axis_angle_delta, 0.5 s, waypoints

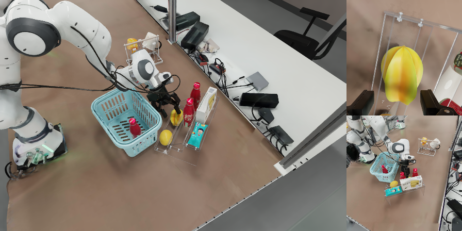R 612 -181 60, 19 -57 -80, 70 -50 51, 64. Camera 308 -719 891, 30 52 -80, 87 -50 0

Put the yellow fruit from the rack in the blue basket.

position: 0.8 -0.3 -0.6; rotation: 0.80 -0.58 -0.16 0.5
